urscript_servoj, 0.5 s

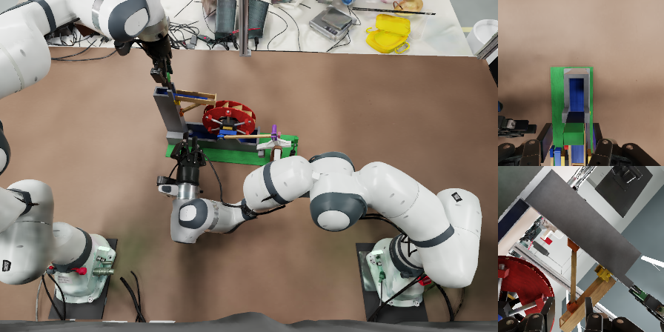R joints 67 65 24 -72 -121 79 -1, 364 185 196, 99 2 15, -12 64 75, 35. L joints -78 0 47 -107 1 107 -116, 488 246 357, 1 0 -100, 100 -8 1, 49. Camera -186 -5 1092, 45 -1 -90, 1 -100 2
servoj([1.1759, 1.1357, 0.4209, -1.2624, -2.1155, 1.3761, -0.0219]) # right
rq_move(153) # right
servoj([-1.3585, -0.0017, 0.8184, -1.8618, 0.0109, 1.8690, -2.0303]) # left
rq_move(112) # left

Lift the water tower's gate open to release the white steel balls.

servoj([-1.3582, -0.0010, 0.8211, -1.8281, 0.0115, 1.8387, -2.0229]) # left
rq_move(113) # left
